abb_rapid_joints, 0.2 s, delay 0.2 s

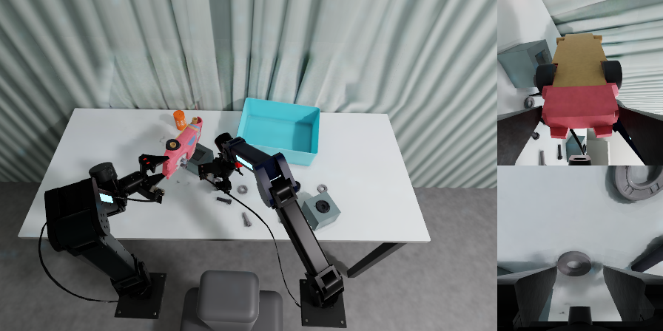R joints 33 155 121 -46 -23 -67, 411 90 14, -8 40 -91, -98 -20 0, 55. L joints 24 95 29 33 64 129, 355 243 204, 70 -67 -24, 7 -27 96, 91. Camera -142 -32 1003, 54 0 -84, 4 -100 2
T_ROB_R: MoveAbsJ [33.0,155.5,120.8,-45.7,-22.7,-67.0], vmax, fine, tool0;
T_ROB_R: g_MoveTo 54.5;
T_ROB_L: MoveAbsJ [24.5,95.0,28.8,33.0,64.0,128.9], vmax, fine, tool0;
T_ROB_L: g_MoveTo 91.4;

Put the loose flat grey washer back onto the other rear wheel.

T_ROB_R: MoveAbsJ [33.0,155.5,120.8,-45.5,-22.3,-66.9], vmax, fine, tool0;
T_ROB_R: g_MoveTo 53.9;
T_ROB_L: g_MoveTo 52.6;
